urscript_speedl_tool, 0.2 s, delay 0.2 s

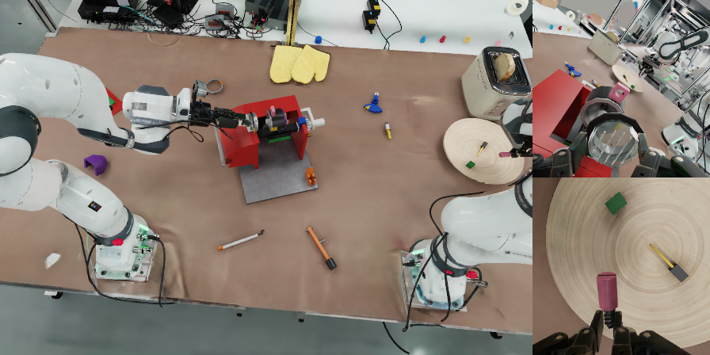R 915 999 600, 20 98 -7, -11 9 99, 12. L -57 839 615, 96 29 6, 23 -59 -78, 54. Camera 1110, 1 90 44, 100 -1 0

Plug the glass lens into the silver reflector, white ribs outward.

speedl(in_tool([0.000, 0.000, 0.000, 0.00, 0.00, 0.00]), a=5) # right
rq_move(254) # right
speedl(in_tool([-0.032, -0.018, 0.036, 0.02, -0.01, -0.03]), a=5) # left
rq_move(211) # left
